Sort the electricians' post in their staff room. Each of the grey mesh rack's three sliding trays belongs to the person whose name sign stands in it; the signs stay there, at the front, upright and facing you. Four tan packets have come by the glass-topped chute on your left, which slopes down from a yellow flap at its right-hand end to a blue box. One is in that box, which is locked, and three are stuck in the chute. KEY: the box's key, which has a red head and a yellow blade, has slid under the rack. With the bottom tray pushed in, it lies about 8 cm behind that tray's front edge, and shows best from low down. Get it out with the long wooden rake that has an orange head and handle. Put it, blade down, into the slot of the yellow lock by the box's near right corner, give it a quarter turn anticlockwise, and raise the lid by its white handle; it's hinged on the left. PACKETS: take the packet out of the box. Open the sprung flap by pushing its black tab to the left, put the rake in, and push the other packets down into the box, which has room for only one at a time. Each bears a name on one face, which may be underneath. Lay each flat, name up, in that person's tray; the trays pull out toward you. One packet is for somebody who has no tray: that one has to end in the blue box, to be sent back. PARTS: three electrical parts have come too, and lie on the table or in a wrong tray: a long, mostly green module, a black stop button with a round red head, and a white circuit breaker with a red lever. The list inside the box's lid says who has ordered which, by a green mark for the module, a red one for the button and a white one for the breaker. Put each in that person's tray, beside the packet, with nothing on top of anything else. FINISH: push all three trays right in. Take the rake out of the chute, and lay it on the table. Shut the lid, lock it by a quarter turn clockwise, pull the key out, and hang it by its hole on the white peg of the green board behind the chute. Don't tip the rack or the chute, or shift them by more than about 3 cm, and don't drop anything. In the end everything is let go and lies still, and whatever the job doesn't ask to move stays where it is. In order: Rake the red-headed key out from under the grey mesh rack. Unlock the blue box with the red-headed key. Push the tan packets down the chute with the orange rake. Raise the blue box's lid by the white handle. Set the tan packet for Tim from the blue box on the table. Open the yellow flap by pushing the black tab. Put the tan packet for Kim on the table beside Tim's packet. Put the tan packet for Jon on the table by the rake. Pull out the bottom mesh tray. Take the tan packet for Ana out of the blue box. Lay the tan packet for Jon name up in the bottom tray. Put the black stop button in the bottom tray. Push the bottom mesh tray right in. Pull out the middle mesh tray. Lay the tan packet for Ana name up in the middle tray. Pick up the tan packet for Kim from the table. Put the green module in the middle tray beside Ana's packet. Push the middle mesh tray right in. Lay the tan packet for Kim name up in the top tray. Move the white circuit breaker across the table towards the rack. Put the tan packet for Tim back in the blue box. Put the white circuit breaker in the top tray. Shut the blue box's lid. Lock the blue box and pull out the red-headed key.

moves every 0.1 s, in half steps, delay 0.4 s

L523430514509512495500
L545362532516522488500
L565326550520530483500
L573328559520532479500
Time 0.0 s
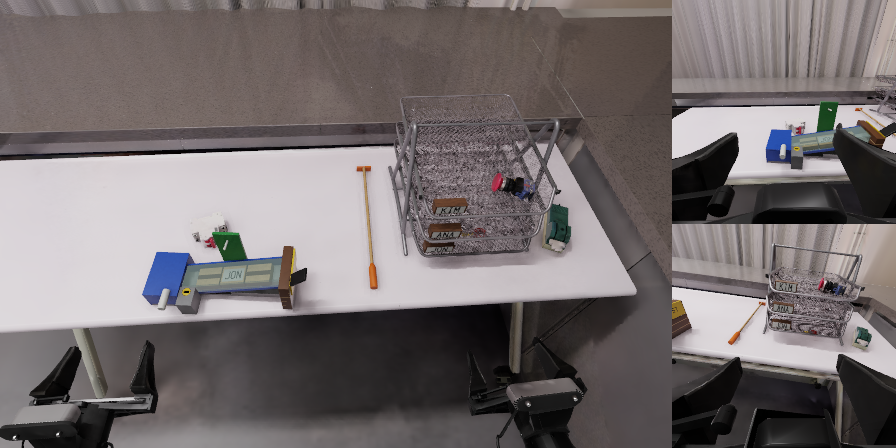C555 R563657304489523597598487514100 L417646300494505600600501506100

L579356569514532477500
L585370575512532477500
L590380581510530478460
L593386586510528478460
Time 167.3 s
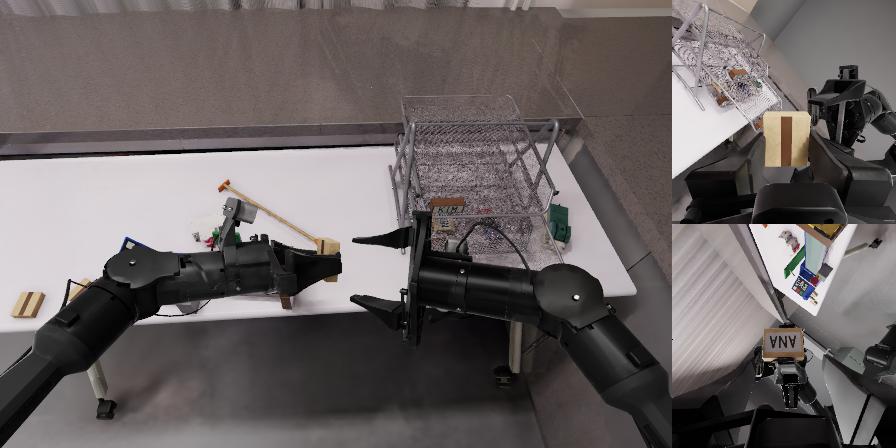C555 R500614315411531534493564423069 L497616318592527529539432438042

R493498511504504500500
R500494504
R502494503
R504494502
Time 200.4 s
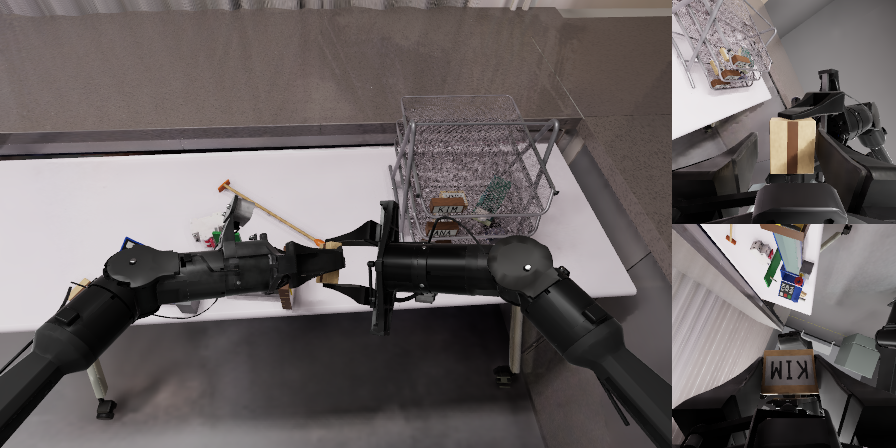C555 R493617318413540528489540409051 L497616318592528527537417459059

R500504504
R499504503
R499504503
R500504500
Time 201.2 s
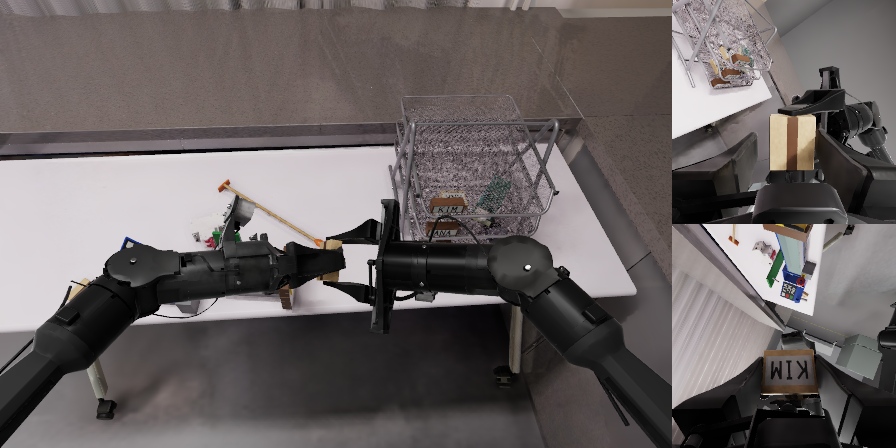C555 R494617318413540529488540409051 L497616318592528527537417459059

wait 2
R525480511513500495500 L472464496508500498500
R552456520525500487500 L442428493516498495500
R567468562548496464500 L428394496513492506500
R571486592567492444500 L429374498506486518500
R578510619572490429500 L421396524491466528500
R584528634569492421500 L408422548483448534500
R593532633563492418500 L403502583478442541500
R601532631560490417500 L401566608476444545500
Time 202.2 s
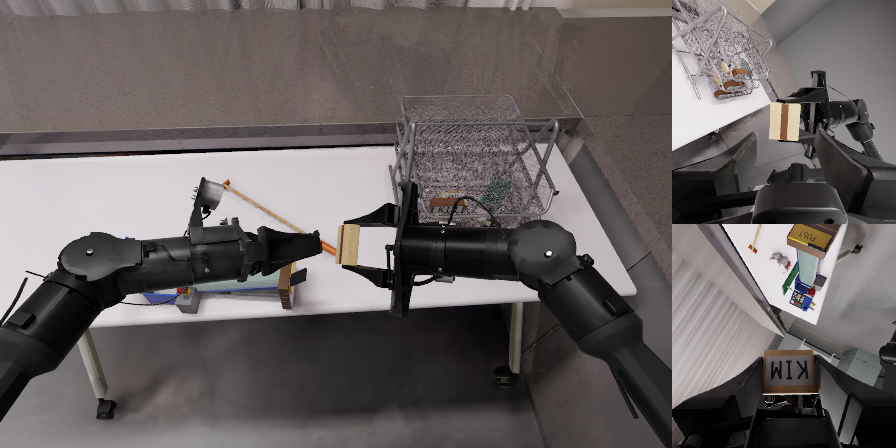C555 R503613327419546537496559419051 L488601319591529531541420455059

R611532627559490419500 L405614622477452547500
R616532624556488418500 L406628624479458547500
R619534622555486416500 L402616617487462548500
R623532620554482412500 L398606610492466549500
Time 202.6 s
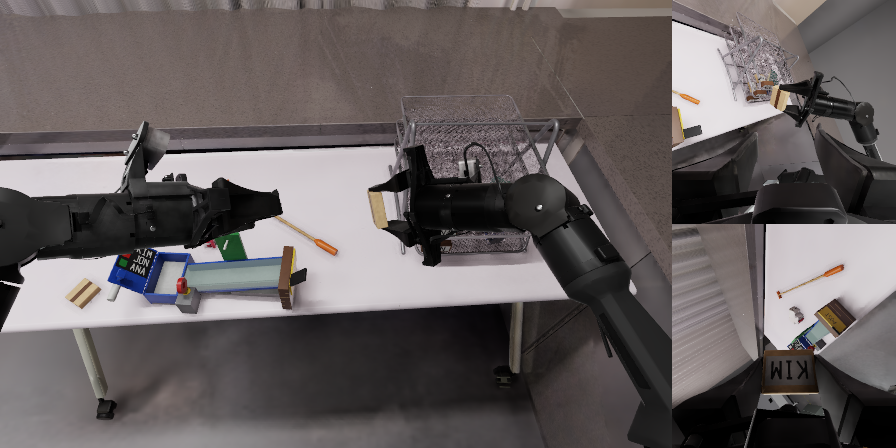C555 R516620348439562550530576442051 L474596325573552544566429476059

R626532614552478408500 L396600606495468550500
R628528610551474406500 L396598606496470549500
R625520600549470406500 L399598607497474546500
R619510594545468408500 L402600610498476543500
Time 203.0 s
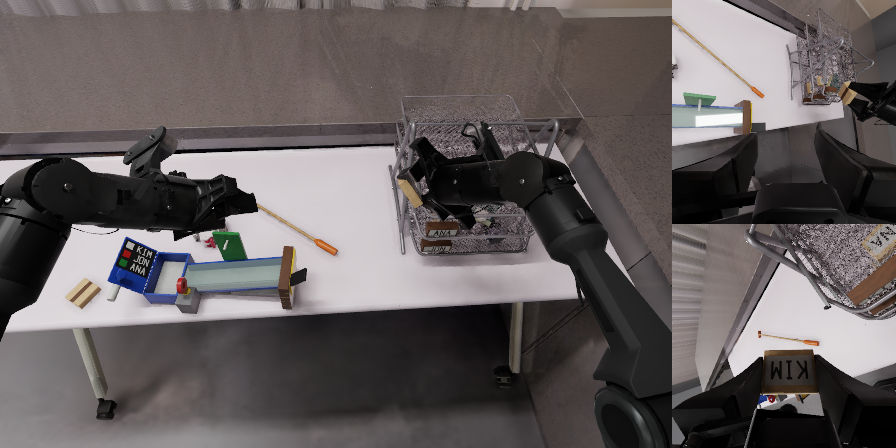C555 R533632366462571559566566464051 L460619341547577543585447500059

R604500580540470418500 L412604606499480540521
R590494572537472425500 L420608604498482539521
R563486563531480447500 L427608592497486534511
R541480557527488463500 L432604585499488533500
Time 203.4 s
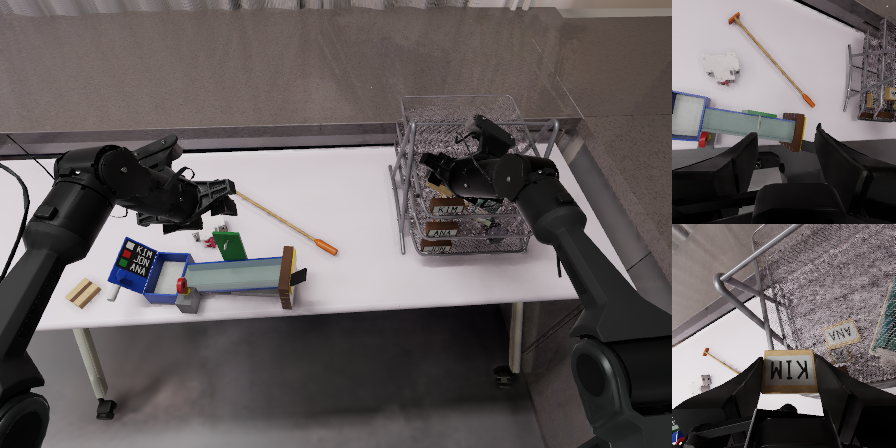C555 R551645381483573566593533487051 L446640354523590536594470515059

R524478548524494478500 L439590569501492530500
R518472545523496484500 L443576560505494527500
R516482535518496487500 L448554550508496525500
R515492526514498489500 L451538543509498523500
